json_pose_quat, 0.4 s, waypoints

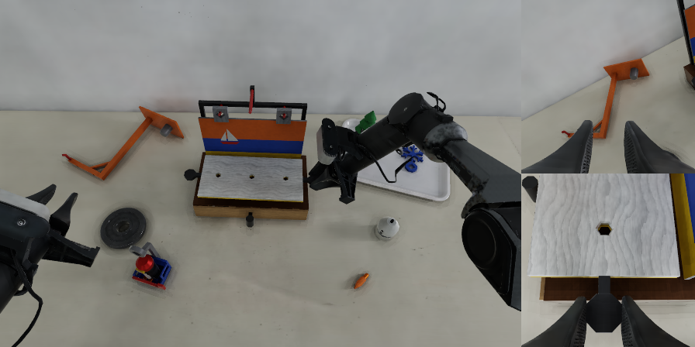R 471 -120 81, 1 58 -81, 100 -1 0, 24. L 316 274 235, 94 1 -34, -16 -87 -47, 23. Camera 91 -20 628, 58 2 -81, 4 -100 0
{"right": {"position": [0.471, -0.120, 0.081], "rotation": [0.214, -0.676, -0.671, -0.217], "gripper": 0.024}, "left": {"position": [0.316, 0.274, 0.235], "rotation": [0.154, -0.791, 0.207, -0.555], "gripper": 0.023}}

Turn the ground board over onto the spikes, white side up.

{"right": {"position": [0.474, -0.119, 0.077], "rotation": [0.211, -0.676, -0.671, -0.220], "gripper": 0.000}, "left": {"rotation": [0.155, -0.791, 0.208, -0.554], "gripper": 0.024}}
